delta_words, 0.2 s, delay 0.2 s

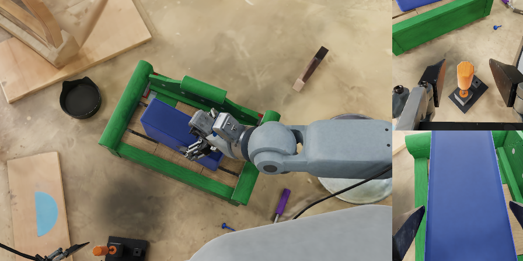R -24 990 275, -59 74 32, 49 0 87, 93. L -234 945 -23, 60 64 48, 62 0 -79, 49. Camera 1221, 0 96 27, 100 0 0

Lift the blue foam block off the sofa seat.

R down 3 tipaway 0 close 1 L right 0 tipaway 0 close 1
